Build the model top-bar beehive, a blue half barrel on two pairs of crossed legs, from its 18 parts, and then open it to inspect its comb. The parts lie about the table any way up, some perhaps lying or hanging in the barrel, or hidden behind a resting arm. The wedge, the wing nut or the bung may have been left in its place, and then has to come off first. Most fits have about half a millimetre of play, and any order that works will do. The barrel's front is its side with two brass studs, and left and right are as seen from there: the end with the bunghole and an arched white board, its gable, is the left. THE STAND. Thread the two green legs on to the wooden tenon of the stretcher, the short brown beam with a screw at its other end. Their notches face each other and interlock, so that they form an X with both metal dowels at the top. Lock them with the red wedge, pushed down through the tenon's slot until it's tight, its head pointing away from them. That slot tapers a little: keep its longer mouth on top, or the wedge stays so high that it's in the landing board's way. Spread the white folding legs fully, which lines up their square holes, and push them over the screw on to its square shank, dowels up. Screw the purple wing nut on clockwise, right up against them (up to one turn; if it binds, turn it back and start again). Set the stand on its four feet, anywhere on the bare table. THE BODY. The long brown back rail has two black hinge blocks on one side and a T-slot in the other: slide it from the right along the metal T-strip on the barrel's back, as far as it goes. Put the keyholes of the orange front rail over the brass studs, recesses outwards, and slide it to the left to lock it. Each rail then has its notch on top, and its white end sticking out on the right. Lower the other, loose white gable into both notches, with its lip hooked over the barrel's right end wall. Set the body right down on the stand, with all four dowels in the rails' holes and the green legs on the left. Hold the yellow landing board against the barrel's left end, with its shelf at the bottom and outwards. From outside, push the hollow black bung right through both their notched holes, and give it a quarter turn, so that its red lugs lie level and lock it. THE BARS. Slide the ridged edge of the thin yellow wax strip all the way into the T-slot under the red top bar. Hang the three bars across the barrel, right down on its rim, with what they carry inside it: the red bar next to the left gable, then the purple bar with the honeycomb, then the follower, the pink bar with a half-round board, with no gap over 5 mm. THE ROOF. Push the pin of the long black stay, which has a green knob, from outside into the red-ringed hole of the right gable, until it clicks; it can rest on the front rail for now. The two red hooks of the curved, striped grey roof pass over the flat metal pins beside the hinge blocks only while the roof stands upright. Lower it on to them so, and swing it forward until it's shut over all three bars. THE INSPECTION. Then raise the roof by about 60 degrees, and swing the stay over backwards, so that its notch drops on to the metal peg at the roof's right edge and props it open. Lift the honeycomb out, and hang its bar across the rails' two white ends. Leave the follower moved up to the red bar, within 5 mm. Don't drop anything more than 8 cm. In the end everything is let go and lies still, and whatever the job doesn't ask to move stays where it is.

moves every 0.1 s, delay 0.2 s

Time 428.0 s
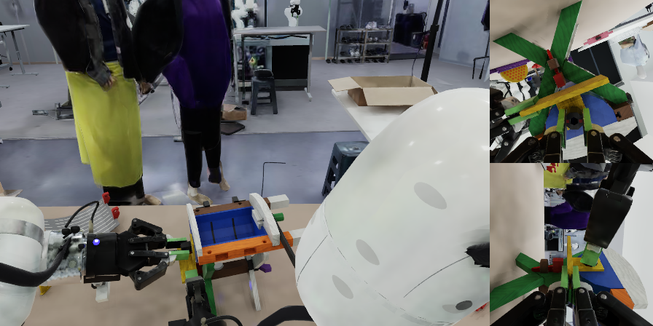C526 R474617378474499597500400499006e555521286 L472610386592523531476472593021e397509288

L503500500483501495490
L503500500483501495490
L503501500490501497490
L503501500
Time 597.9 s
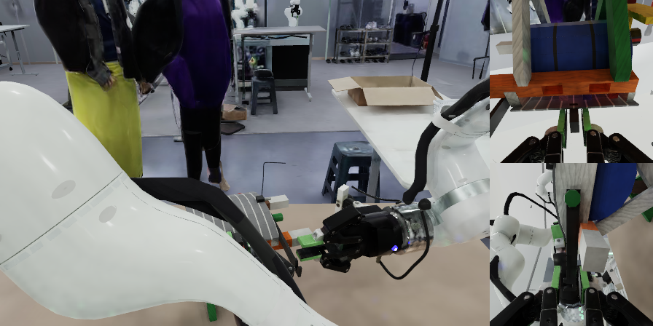C526 R521599371404497473496600507025e592516306 L496593373477476594403498476011e432524307

L500500500500500500490
L500500500500500500490
hold
hold
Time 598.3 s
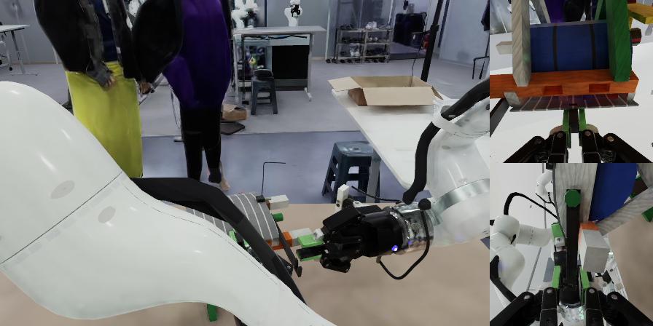C526 R521599371404498473496600507025e592516305 L496593373477476594403498476011e430523306

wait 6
R493501497 L499495501496499498490
R486501495501501499500 L499489503492498497490
R482502493 L499481507486498496490
R483501493 L497478509484499495490
R492501497 L496477511483500495490
R498501500 L495477512483500495490
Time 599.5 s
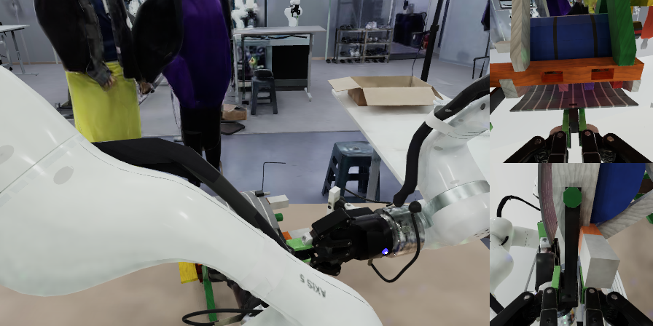C526 R515599368404499473497600507025e591515303 L496586375475493596403499475011e423517298

R501494501493500498500 L495478514482500495490
R501487501485500496500 L495479514482500495490
R500482501483499495500 L495481516483500496490
R500483501482499495500 L495482517483500496490
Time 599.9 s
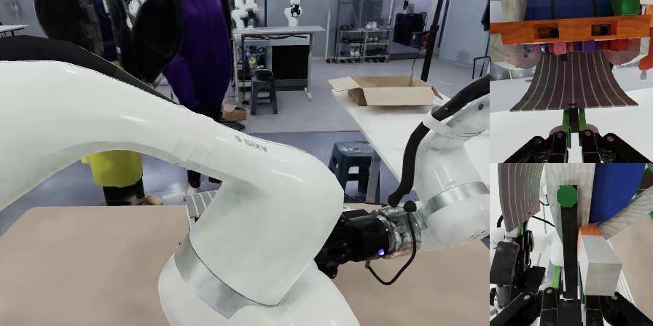C526 R514597368403499474500600496025e591514302 L494577381476520595403500475011e412510282

R500486502482499495500 L495483519483499496490
R499486504482499495500 L494483519482500495490
R499484506482500495500 L494486520483500495490
R498485506482500495500 L494487520482500496490
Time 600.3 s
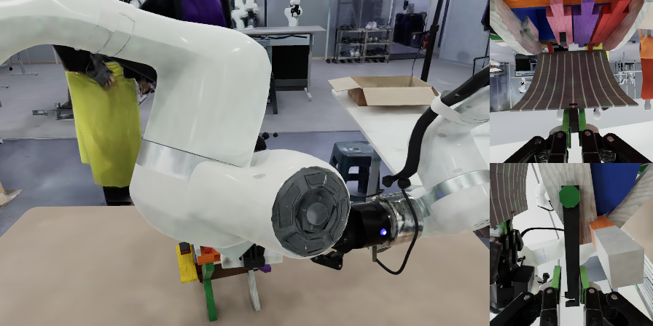C526 R514591369404499474507595469025e592513298 L492569388478545587403500475011e407509275

R498486506482500495500 L495489521483500496490
R498487508482499495500 L495490522483500496490
R497487510482499495500 L496493518486500497490
R497487511482499495500 L497494514489500498490
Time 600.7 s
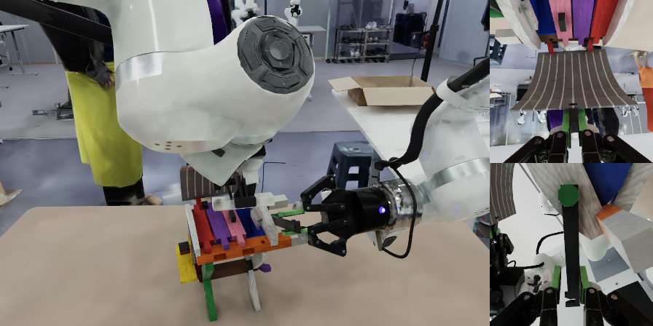C526 R513585372403499474514582444025e593512297 L489564397482566573403501475011e406509278

R497489511482500495500 L499497506494499499490
R497489512482500495500 L500499502
R497491513482499495500
R496492514482499495500
